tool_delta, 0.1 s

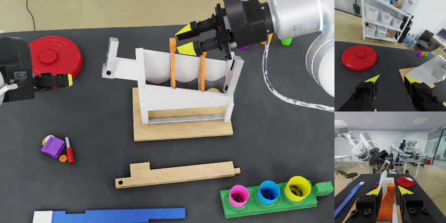R 34 597 530, -94 33 -7, -8 -1 100, 31. L -237 667 482, 42 70 58, 90 -37 -21, 52. Camera 842, 0 85 52, 100 0 0

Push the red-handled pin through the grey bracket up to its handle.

R501495467499499500499 L461495506516493494483
